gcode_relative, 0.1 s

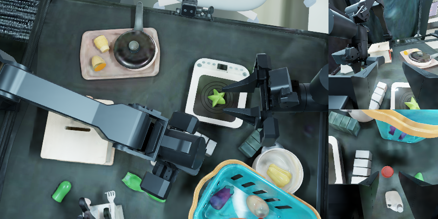R 107 30 83, 13 42 -90, 96 -30 0, 36. L -24 106 191, 11 -98 -17, -98 -7 -19, 45. Camera 147 -3 768, -23 -3 -97, -13 99 0

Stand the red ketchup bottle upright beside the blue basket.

T1 G91 G1 X-0.5 Y-1.5 Z2.8 A0.0 B0.0 C0.0 S36.8
T2 G91 G1 X0.0 Y0.0 Z0.0 A0.0 B0.0 C0.0 S44.4
